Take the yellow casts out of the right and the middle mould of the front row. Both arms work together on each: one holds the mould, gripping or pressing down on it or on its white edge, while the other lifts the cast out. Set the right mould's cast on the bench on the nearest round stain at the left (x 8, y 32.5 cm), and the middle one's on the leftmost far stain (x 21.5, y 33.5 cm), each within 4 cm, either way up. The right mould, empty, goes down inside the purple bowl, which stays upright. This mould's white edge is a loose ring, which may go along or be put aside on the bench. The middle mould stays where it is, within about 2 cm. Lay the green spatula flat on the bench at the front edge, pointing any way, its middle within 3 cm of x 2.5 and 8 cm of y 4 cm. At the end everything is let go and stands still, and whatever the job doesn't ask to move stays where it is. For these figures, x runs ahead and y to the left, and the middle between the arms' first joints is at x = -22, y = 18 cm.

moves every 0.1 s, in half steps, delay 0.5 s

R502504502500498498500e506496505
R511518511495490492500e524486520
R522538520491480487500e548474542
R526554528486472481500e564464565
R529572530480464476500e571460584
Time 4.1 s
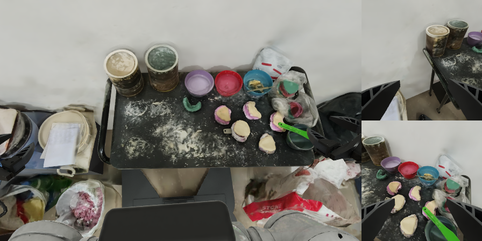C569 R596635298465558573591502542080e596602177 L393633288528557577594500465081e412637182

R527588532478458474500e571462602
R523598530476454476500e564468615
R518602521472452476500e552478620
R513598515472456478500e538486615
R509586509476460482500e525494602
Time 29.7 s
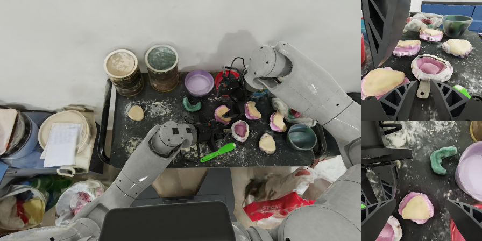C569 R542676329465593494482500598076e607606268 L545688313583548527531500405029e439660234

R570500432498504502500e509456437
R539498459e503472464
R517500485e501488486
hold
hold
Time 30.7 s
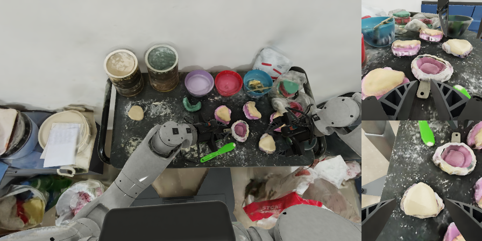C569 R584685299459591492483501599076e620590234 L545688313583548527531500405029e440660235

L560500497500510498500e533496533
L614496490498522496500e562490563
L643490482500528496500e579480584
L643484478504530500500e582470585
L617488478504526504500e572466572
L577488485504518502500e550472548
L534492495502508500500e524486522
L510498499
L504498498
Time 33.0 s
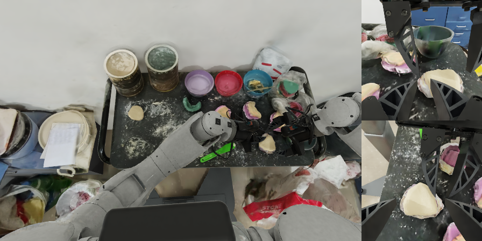C569 R584685299458591493484500599076e620590234 L579688307587548505506500400029e459654254

hold
hold
R500498502500500500460 L506512501500500500471
R500498502500500500460 L512522501500500500471
R500500502502500500460 L514528501500500502486
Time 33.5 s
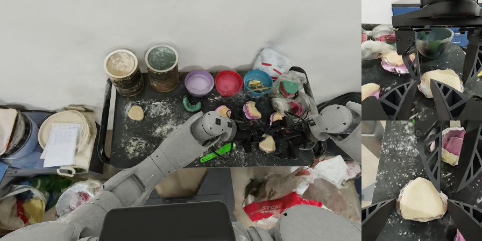C569 R585693299458591496492500600076e620591235 L579687307587548505506500400029e459654254

R500500500500500500460 L508516503
R500500500500500500460 L504516504
R500500500500500500460 L504520504
L500520502
L500512502
R500488500 L498508502
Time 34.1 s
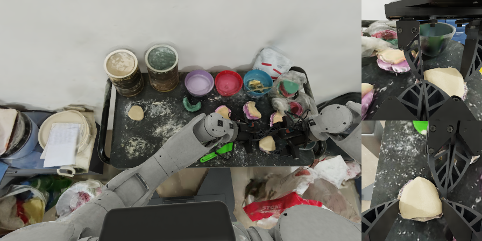C569 R585692299458591497492500600059e620591235 L581691307587548504505499400000e461653254

R500476500 L498506500e491498511
R498470500 L498506500e491496511
R498472502 L492512505
R498474502 L492510505
R500476500 L494508504
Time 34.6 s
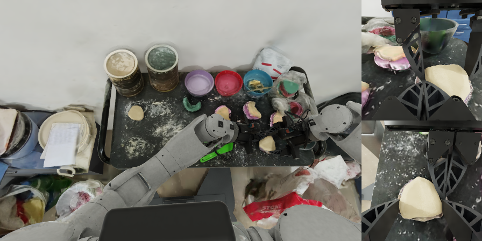C569 R585692299458591496492500600059e620591235 L582694307588548504505500400000e463653254

R500478500 L494508503
R500482500 L494506503
R500480500 L492494503
R500476500 L490482503
R500474502 L490474501
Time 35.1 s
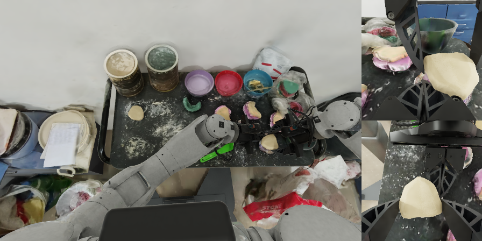C569 R585686299458591496492500600059e620589233 L583694306588548504505500400000e462652256

R498476500 L494466499
R498476500 L494466499
R500486500 L498478500e487498509
R500494500 L500490500e491498509
hold
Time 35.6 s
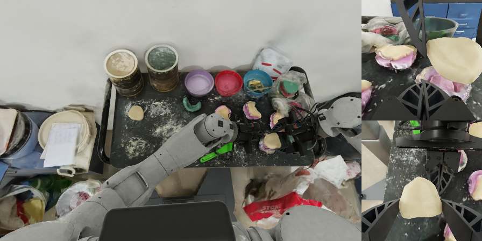C569 R585681299458591496492500600059e620588231 L581692307587549505506500400000e461652256

L502496498
L502496498
L502496498
hold
hold
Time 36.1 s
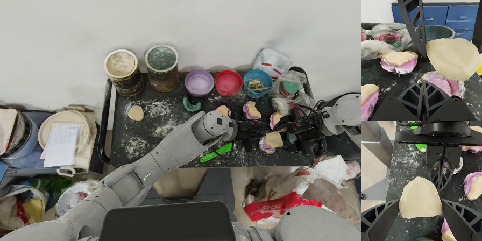C569 R585677299458591497492500600059e620587229 L580688307587549505506499400000e458652257

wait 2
L496498500500500498500e498502496
L482498502493496493500e489510485
L460500503487492487500e475520466
L434504504483488483500e461528447
L408508506480484480500e450532428
L378514506480480480500e440530411
L348522503482476481500e431524396
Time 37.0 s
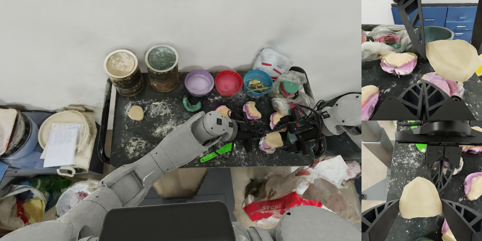C569 R585677299458591497492500600059e620587229 L579687307588547505506499400000e457653255

L323526493485476485500e424514382
L303534479489476493500e419500374
L292528462496478500500e414484369
L290522438501484508500e414466369
L301510421505492514500e415450375
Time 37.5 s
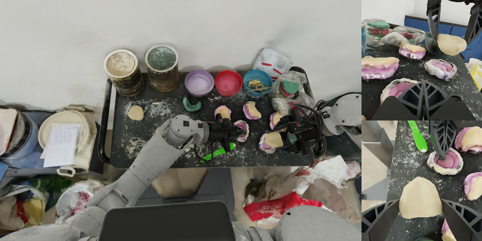C569 R585677299458591497492500600059e620587229 L557687309594533511517483403000e445659240

L317498405508500519500e418434387
L343484397508510525500e421424400
L371476395508516527500e429418418
L399468398508522527500e436416433
L423470402504526526500e442418451
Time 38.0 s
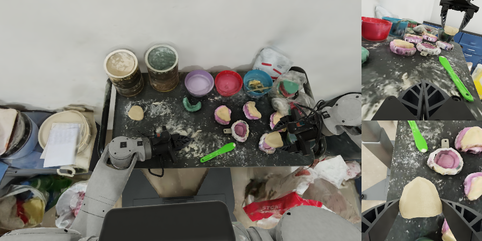C569 R585677299458591497492500600059e620587229 L507690301592530525532481407000e425656210

L444470414504528524500e451428466
L460474429504526520500e462440477
L475480446503520514500e473454484
L485490467501512508500e485472491
L495498484e494488497
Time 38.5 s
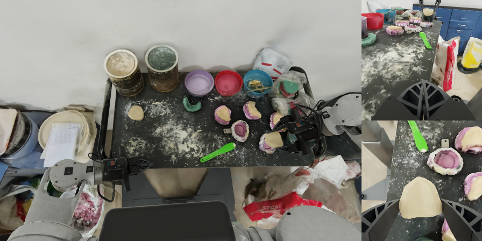C569 R585677299458591497492500600059e620587229 L473683277586547518522496403000e407638188

L498500496
hold
hold
hold
R494502503e500502504
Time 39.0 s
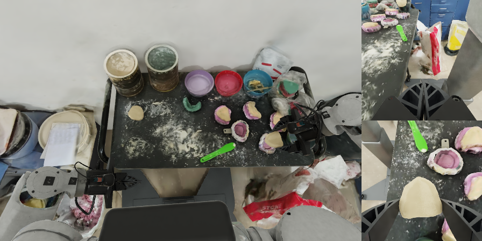C569 R585677299458591497492500600059e620587229 L466678263582557505506500400000e399626184

R475506510501498506490e501510512
R447510519501496514490e500520528
R422516527500496518490e500528542
R400518533500494522490e497534556
R377516537498492524490e492538569
R360512534496490526490e485540582
R344508531496486526490e476540592
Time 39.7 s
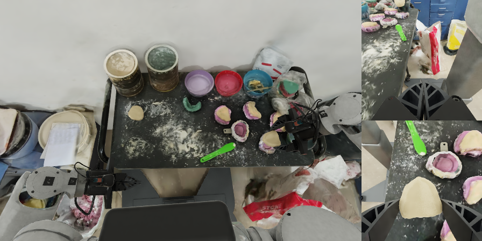C569 R581678300455589497492500600059e620588232 L466678263582558504505500400000e399626184

R335506524494484525490e464536599
R327500517492484523490e453530606
R328498507492482519490e441520609
R331496494493480515490e429510610
R336498484493480509490e417498609
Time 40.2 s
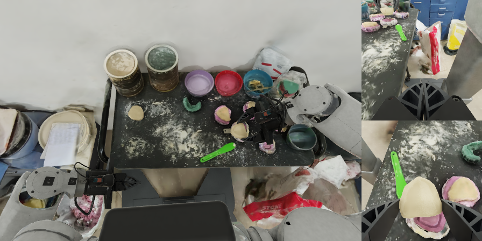C569 R551680309437578492486499599059e617597248 L466678263582558504505500400000e399626184

R347502473494478503490e405488605
R361508468496478494490e394478595
R377514464497480490490e387470584
R392520463503480486490e384460570
R413528465506482481490e380454556
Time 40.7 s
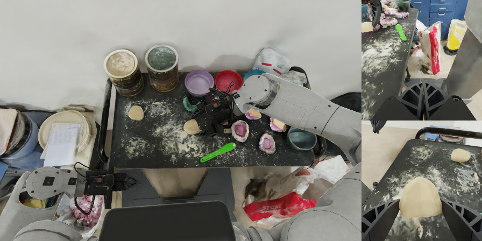C569 R507679311427564477472502596059e603602274 L466678263582558504505500400000e399626184

R429532470510484479490e381450542
R446536479512486479490e384450528
R459538487516488479490e389452516
R472536498518490478490e396456505
R480532504518490478490e405460498
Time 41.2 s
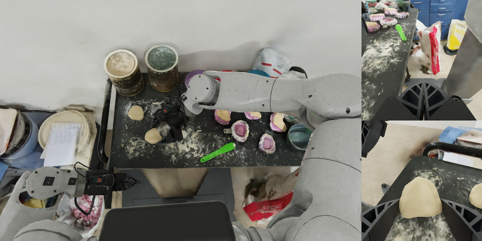C569 R475681303436568464456506590059e576595295 L466678263582558504505500400000e399626184

R487528511518492480490e417466491
R489524515517494485490e429472488
R493518515515494489490e445478489
R497512514513496491490e461484489
R499508510508498495490e477490494
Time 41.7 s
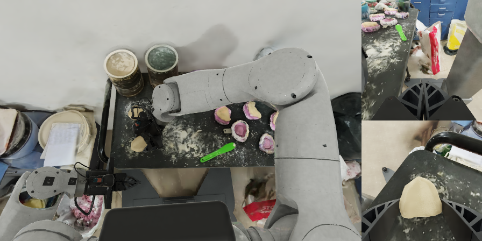C569 R463689299453582467449505586059e549583301 L466678263582558504505500400000e399626184

R499504506e490496497
R501502506
R498500504
R498500504
R498500504
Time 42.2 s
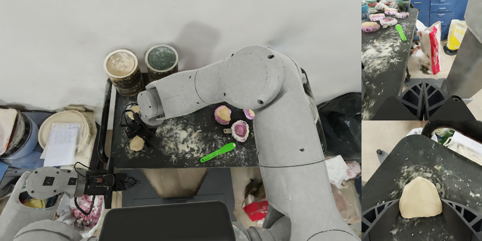C569 R461694301464590476445501584059e534577299 L466678263582558504505500400000e399626184

hold
hold
hold
R500500500500500500523
R500500500500500500523
R500488500500500500518
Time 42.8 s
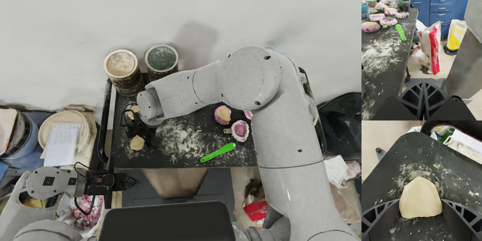C569 R461694302464590476445500584059e533577299 L466678263582558504505500400000e399626184

R500476500
R500470496
R502474496
R502486496
R502496498
R504500496
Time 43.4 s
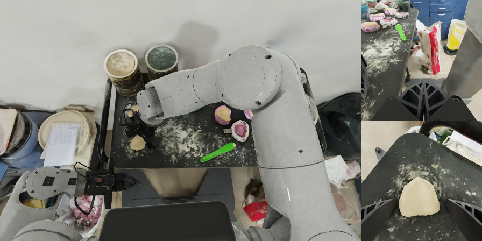C569 R460693303464590477445500584079e533576299 L466678263582558504505500400000e399626184

hold
hold
hold
hold
hold
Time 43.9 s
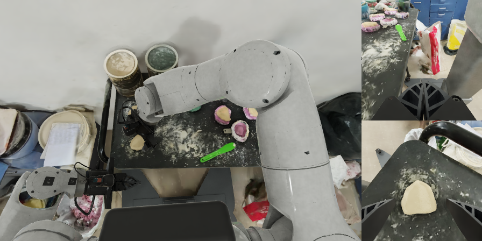C569 R460689302464590477445500584079e534572298 L466678263582558504505500400000e399626184

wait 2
R513502511504500498500e502496500
R549508538512498495500e514486499
R603514576521494490500e530472497
R655514601529492483500e546460494
R698504611530490479500e559448487
R731490601526488480500e569442480
R753478577522490478500e578438471
R762470538514492479500e583438463
R754464494506494481500e584442455
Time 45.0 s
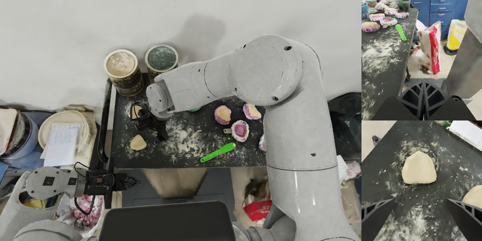C569 R475690312470594486442494581079e539568297 L466678263582558504505500400000e399626184

R737464452499496486500e584448447
R701470414489498493500e582456445
R661478392484502499500e573466444
R619484385484504505500e564474448
R583490393485504507500e552482453
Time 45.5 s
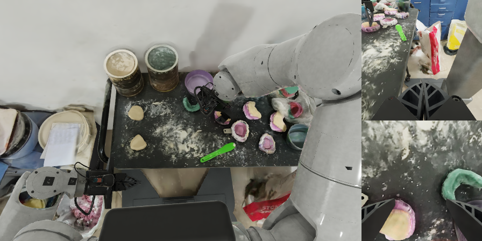C569 R535686331488599502431490572079e557554290 L466678263582558504505500400000e399626184

R553494413489502507500e539488465
R526496448492502505500e522494478
R508498477e507498491
R502500496
hold
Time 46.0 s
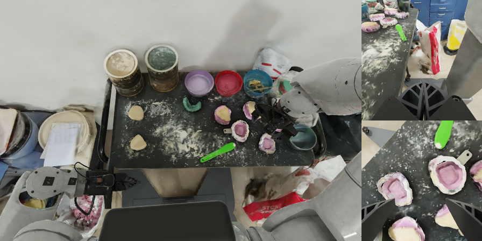C569 R578679308491599492429499571079e575544278 L466678263582558504505500400000e399626184

hold
hold
R500520500e505514512
R500568502e515550539
R498602500e523578554
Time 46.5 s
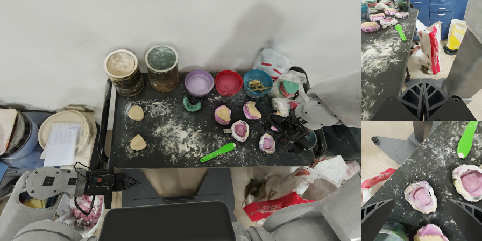C569 R583679299488598488430500571079e580544274 L466678263582558504505500400000e399626184

R497588494500502500500e520570540
R500542496e510534517
R500510502
R500500504
R500500504
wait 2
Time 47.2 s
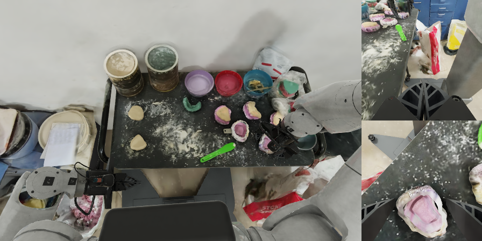C569 R583695298488598487430501572079e583555281 L466678263582558504505500400000e399626184

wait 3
R500500500500500500460
R500500500500500500460
R500500500500500500460
R500500500500500500460
R500500500500500500460
hold
hold
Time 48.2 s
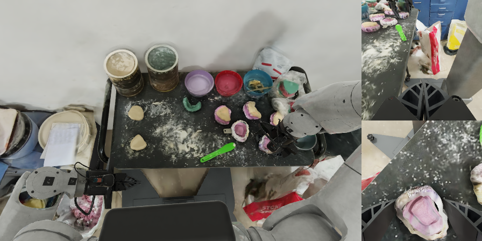C569 R583696298488598488431500572066e584556282 L466678263582558504505500400000e399626184

R500488500
R500476500
R500470498
R500470496
R500470496
R500474496
R500486496
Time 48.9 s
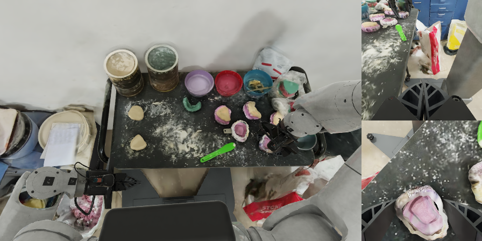C569 R583694299488599488430500572065e583555281 L466678263582558504505500400000e399626184

R500496496
R499500494
R499500494
R500500496
R500500496
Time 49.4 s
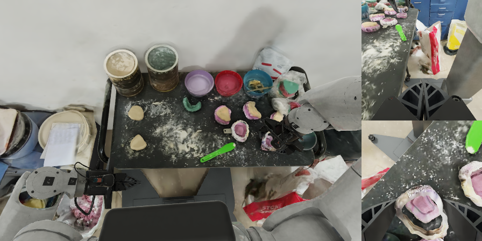C569 R583687299488599489430500572065e582549278 L466678263582558504505500400000e399626184

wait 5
R491496511500496500490e490498505
R459490538504486498490e463494517
R413486568508472495490e429492534
R364488578506460496490e399494543
R327498561504454498490e381502544
R304508529500452500490e375510537
R309516492496456502490e382516526
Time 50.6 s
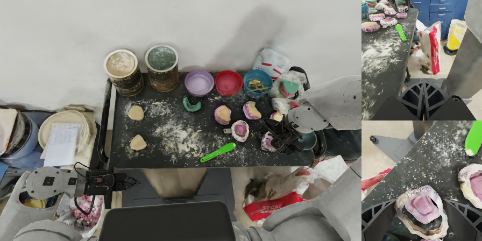C569 R581687300488599488429500570065e579549279 L466678263582558504505500400000e399626184

R339518474494464504490e403518516
R399514472496476502490e438514507
R459506489498490500490e476506502
R492502499
R498500504
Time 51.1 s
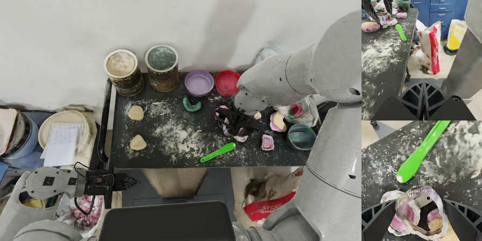C569 R542686311494599486409500542065e555549288 L466678263582558504505500400000e399626184

hold
hold
hold
hold
hold
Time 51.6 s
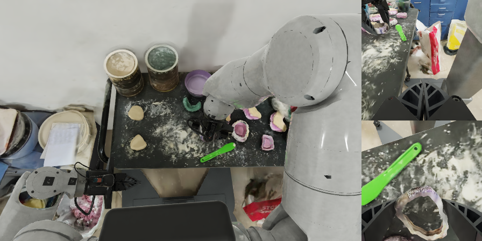C569 R525688307495598483404501529065e543552290 L466678263582558504505500400000e399626184

hold
R500514500e499510506
R500540500e494530519
R500546500e492536521
R502524500e495518510
R502506502
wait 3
R502500502502500500516
R500500502502500500516
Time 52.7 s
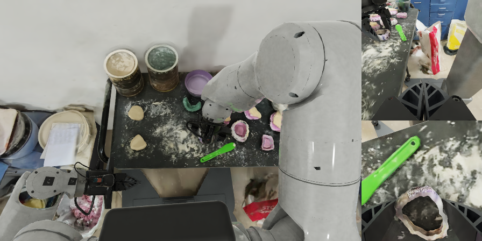C569 R524695307495598482404500529065e542557293 L466678263582558504505500400000e399626184

R500488500500500500513
R500476500
R500470498
R500470498
R498480498
R498492498
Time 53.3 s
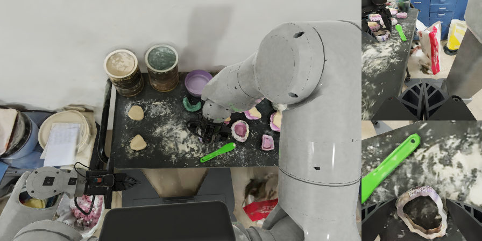C569 R525695308495598483404500529078e542556293 L466678263582558504505500400000e399626184

R498498496
hold
hold
hold
hold
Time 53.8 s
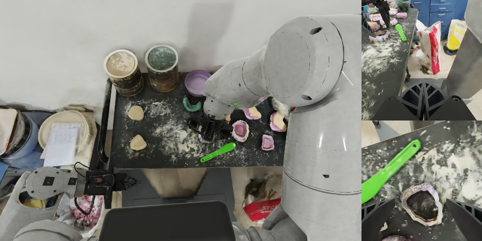C569 R525689308495599484404500529080e543551290 L466678263582558504505500400000e399626184

hold
R514498505500508500500e508498499
R556492515502534500500e532492497
R609488525504564498500e561484491
R653486523504590498500e587482485
R675488507502606500500e602484475
R683494482502612500500e608488469
R671502457500610500500e603494461
R643508440498598502500e591500462
R605510441498576502500e569502466
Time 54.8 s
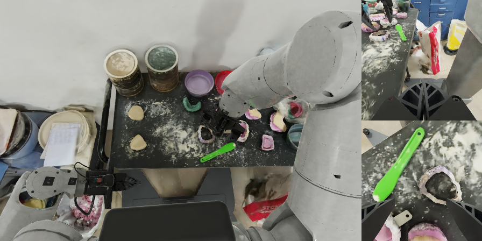C569 R539687311490599487419500559080e551549288 L466678263582558504505500400000e399626184

R563508457496546500500e542504478
R527504482498518500500e517502490
R508502495
hold
hold
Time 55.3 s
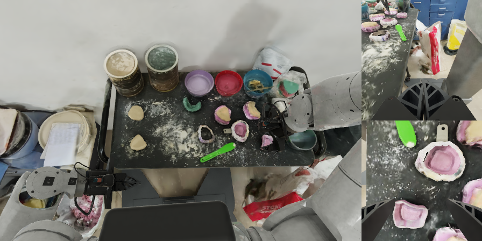C569 R579686303482598501500499600080e575547281 L466678263582558504505500400000e399626184

hold
R504518504500496498500e503514512
R503550508500490498500e509544529
R503558508500490500500e511552531
R502532504e508530517
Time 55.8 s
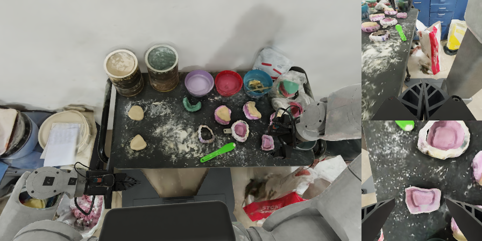C569 R584687299482598502514500599080e580548279 L466678263582558504505500400000e399626184

R502508504
R500500504
hold
hold
R500502502502498500460
R500500502502498500460
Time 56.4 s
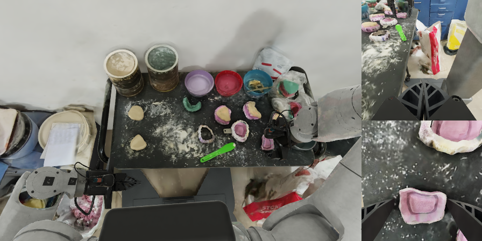C569 R585696300482598501509501600080e581555283 L466678263582558504505500400000e399626184

R500500500500500500460
R500500500500500500460
R500488500500500500460
R500476500500500500460
R500470500
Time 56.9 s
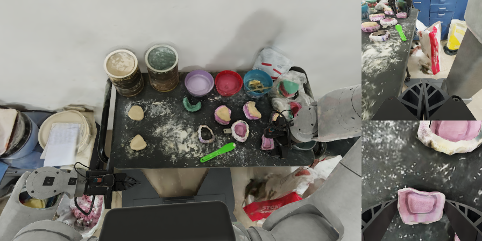C569 R585696300483598502508500600062e581555283 L466678263582558504505500400000e399626184

R500470498
R500470500
R500474500
R500486500
R500496498
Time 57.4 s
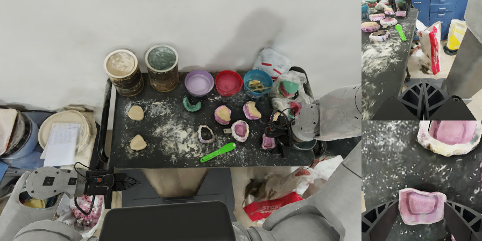C569 R585693300482598502508500600057e581553282 L466678263582558504505500400000e399626184

R500498498
hold
hold
hold
hold
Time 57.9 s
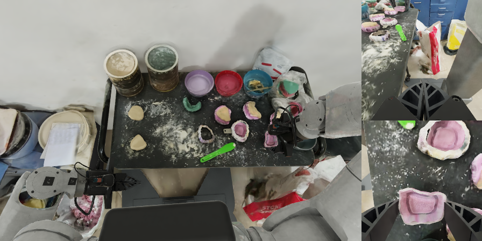C569 R585687301482598502508500600057e579548279 L466678263582558504505500400000e399626184

R507498511500500496490e494500503
R518492543501502490490e479500512
R526480590504502480490e456502526
R517468633506502475490e437504534
R484458662506502477490e421510539
R437452674509502483490e409516540
R380452671509500493490e401522537
R328458649506500503490e398530533
R289466618503498512490e402534524
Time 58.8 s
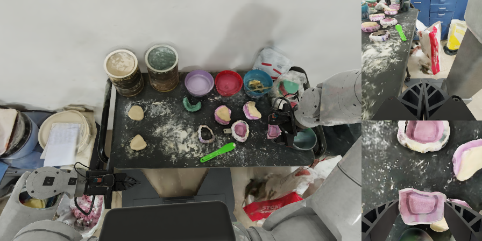C569 R588684312492600502511499599057e572548282 L466678263582558504505500400000e399626184

R272472582500494518490e411536518
R285478547496494522490e425534510
R325482523494494521490e442528507
R394490509495494510490e466518503
R458496504e488508501
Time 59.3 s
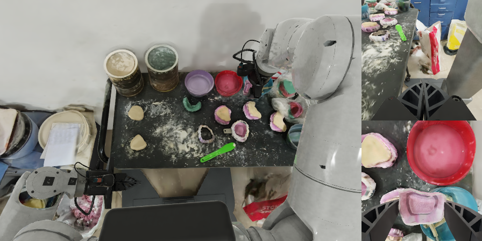C569 R561673351498600506515494599058e550553291 L466678263582558504505500400000e399626184

R492500503
hold
hold
hold
R500530504e501518508
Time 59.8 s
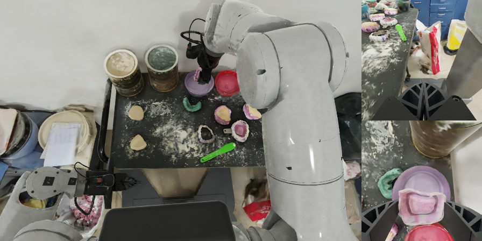C569 R519669359483599502512500599057e535560294 L466678263582558504505500400000e399626184

R501596506e500564526
R502646500e501598534
R503626492e500586526
R504558496e501540510
R503510506
R501498506
hold
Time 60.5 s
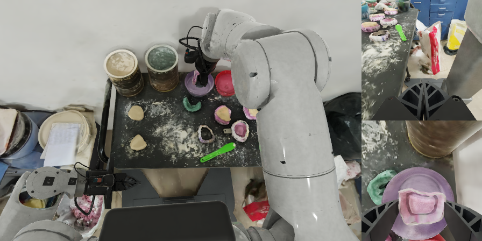C569 R518681360483599502512500599057e535567296 L466678263582558504505500400000e399626184

hold
R500500502502500502514 L500500500500500500540
R500500502502500502511 L500500500500500500540
R502500498500502500508 L500500500500500500540e484484505
L500500500500500500540e484484505
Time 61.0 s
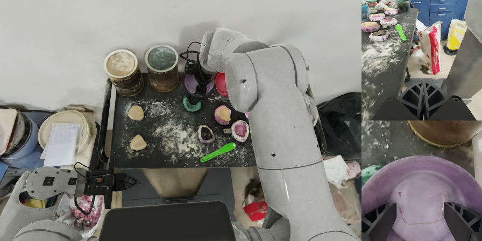C569 R519693359483599501512501599057e535577299 L466678263582558504505500400000e399625184

L500502496498500500536
L500500500500500500520
L500500502500500500506
hold
hold
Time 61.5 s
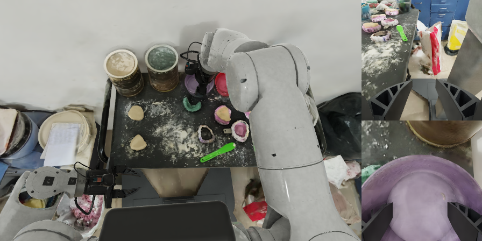C569 R519693359483598502512500599067e535576299 L466678263582557505506500400052e398624184

R504468504e502478496
R516400505e506428481
R526350502e511392465
R526372498e509410465
R514444495e504460482
